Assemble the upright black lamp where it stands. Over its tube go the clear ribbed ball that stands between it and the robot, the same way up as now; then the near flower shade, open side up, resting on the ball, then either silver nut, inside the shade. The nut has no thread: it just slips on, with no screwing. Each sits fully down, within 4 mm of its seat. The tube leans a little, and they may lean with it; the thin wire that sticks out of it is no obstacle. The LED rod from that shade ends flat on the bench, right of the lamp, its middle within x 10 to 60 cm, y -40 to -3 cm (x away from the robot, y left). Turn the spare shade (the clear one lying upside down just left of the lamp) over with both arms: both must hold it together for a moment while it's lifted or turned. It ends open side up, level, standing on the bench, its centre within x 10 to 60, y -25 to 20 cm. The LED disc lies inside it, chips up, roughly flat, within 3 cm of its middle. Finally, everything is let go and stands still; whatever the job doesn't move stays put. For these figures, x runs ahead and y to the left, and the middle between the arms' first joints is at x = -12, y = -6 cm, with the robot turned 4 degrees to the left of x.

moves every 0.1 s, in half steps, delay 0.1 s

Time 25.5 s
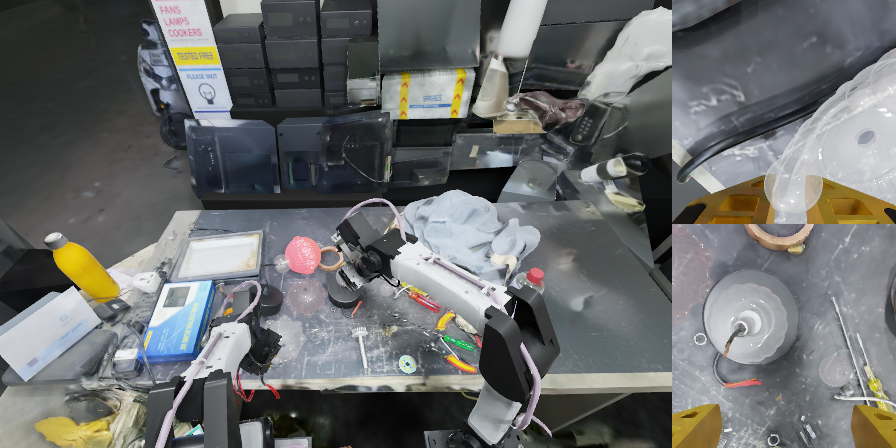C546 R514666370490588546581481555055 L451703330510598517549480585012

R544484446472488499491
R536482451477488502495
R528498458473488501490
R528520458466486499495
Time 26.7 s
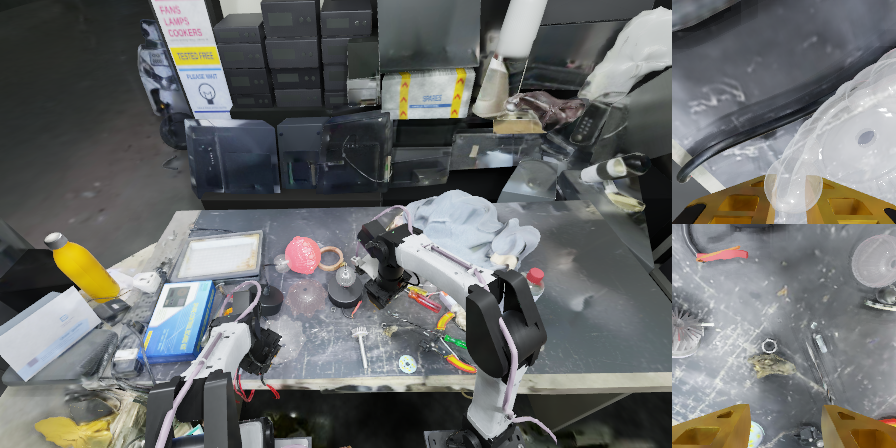C546 R527685359500600507575496566030 L451703330510598517549480585012

R503560471481496500500
R499550475485496501500
R499544475488496502500
R499540475488496502500
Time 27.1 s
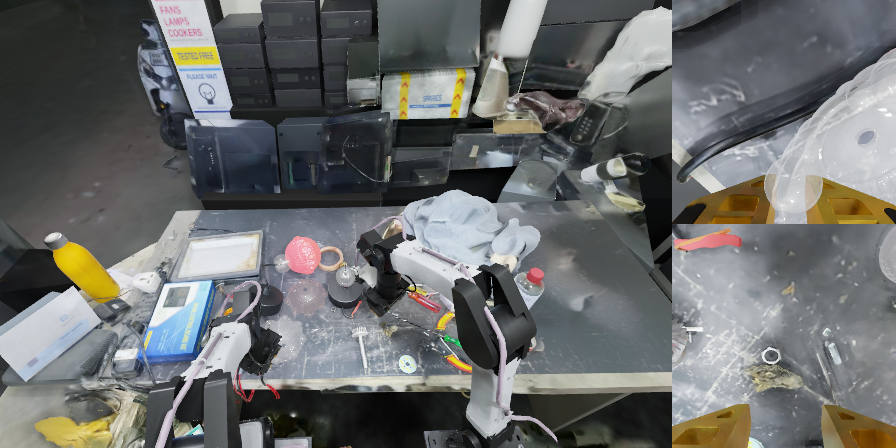C546 R527692358501600504575497566030 L451703330510598517549480585012

R501536472488498502500
R501532472488498502500
R501532472488498502500
R499532475488498502500
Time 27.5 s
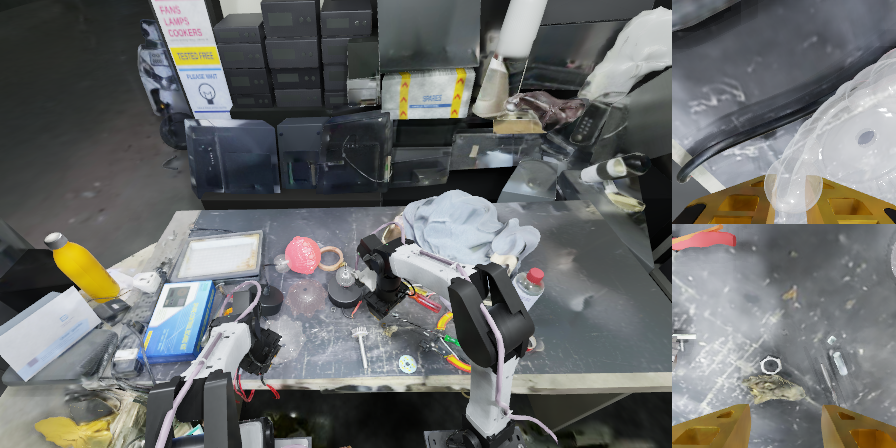C546 R527695358501600504575497566030 L451703330510598517549480585012

R499532475487498500500
R499526475488498502500
R499522475488498502500
R499516475488498502500
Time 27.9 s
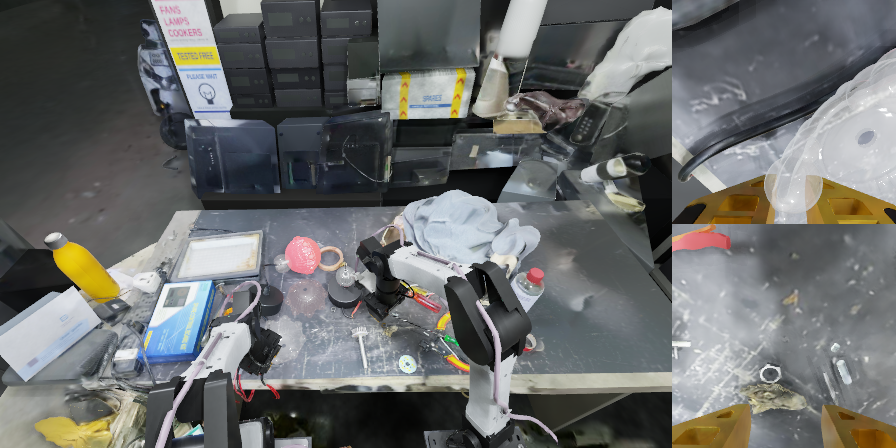C546 R527697358501600503575497566030 L451703330510598516549481585012

R499516475488498502500
R499516475488498502500
R499514475488498502500
R499514475488498502500
R499514475490498501500
R499514475490498501500
R499514475488498502500
R499514475488498502500
R499514475490498501500
R499514475490498501500
R499514475488498502500
R499514475490498501500
R499514475490498501500
R499514475488498502500
R499514475488498502500
R499514475490498501500
R499514475491498503500
R499514475490498501500
R499512475488498502500
R500512477490498501500
R499512475491498503500
R499512475490498501500
R499512475488498502500
R499510475491498503500
R498510475491498503500
R499510475490498501500
R499510475491498503500
R499510475491498503500
R499510475491498503500
R498510477491498503500
R498510477491498503500
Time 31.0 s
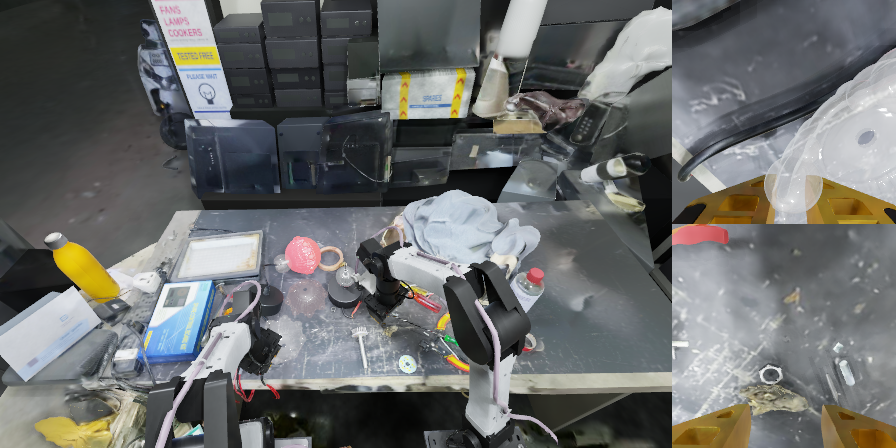C546 R527699357502600502575498566030 L451703330510598517549481585012

R498506482492498503500
R498506482492498503500
R500506483492498501500
R500506483492498501500
R500506483492498501500
R500506483492498503500
R498506484492498503500
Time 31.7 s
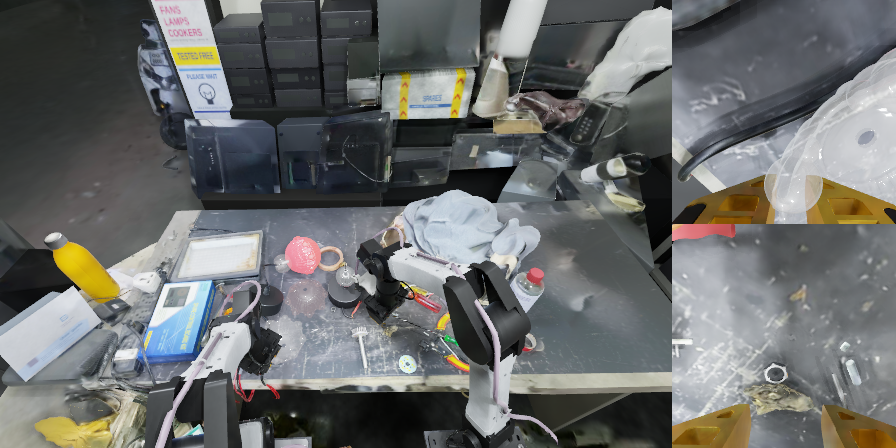C546 R527699357501600501575499566030 L451703330510598517549481585012

R499506485494498500500
R502506487
R502506487
R502506487
R502506487
R502506487
R502506487
R502506489
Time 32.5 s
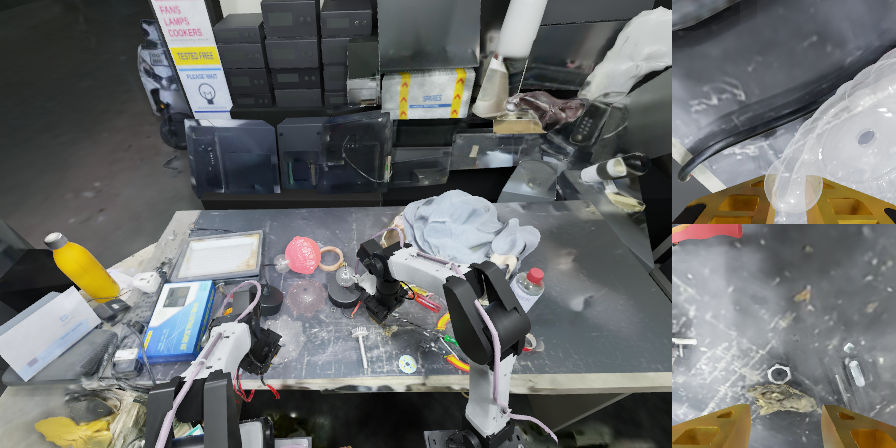C546 R527699356500600500575500567030 L451703330510598517549480585012

R501504491
R501502496
R501502496
R499506496
R499510496
R501518496
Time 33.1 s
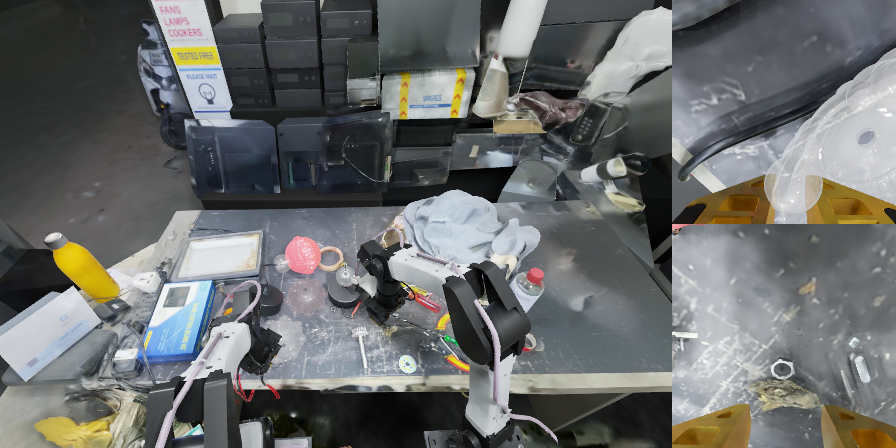C546 R527699356501600499574500567030 L451703330510598517549480585012

R502526493
R499534498
R497534499
R497528499
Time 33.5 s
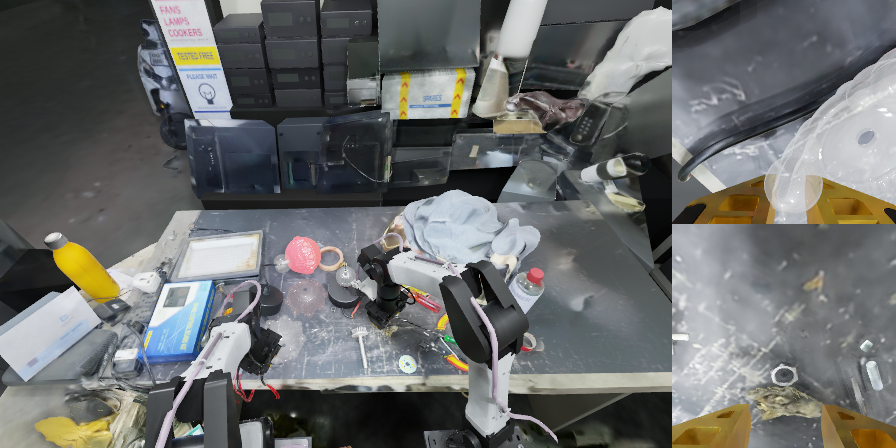C546 R528704355501600498574501567030 L451703330510598517549480585012

R497522499
R498520501
R499520503
R498518501
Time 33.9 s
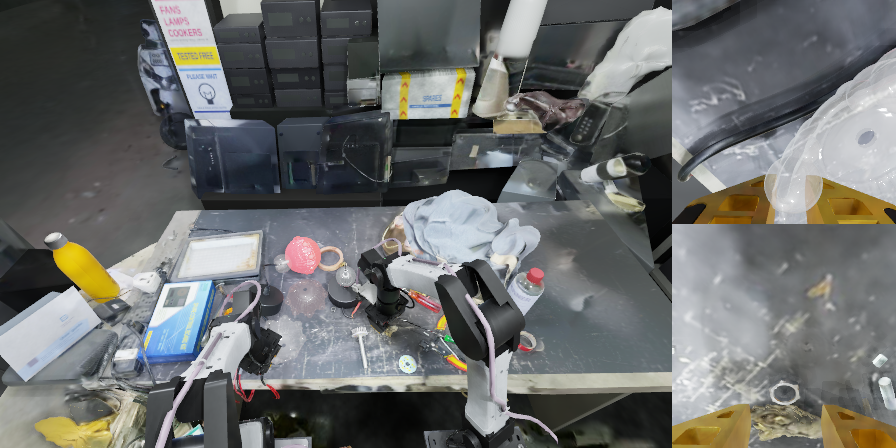C546 R528707354501600498574501567030 L451703330510598517549480585012

R496516501
R497516503
R497514503
R498512501
